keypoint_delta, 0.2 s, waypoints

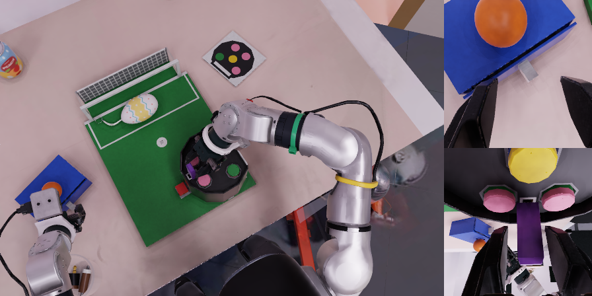R -58 785 222, -49 81 -30, 52 -1 -86, 33. L -337 850 141, -20 79 58, 95 1 32, 54. Camera 915, 0 95 32, 100 0 0

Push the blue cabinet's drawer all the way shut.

R513481508496498502502498495 L502518508506508491499510484
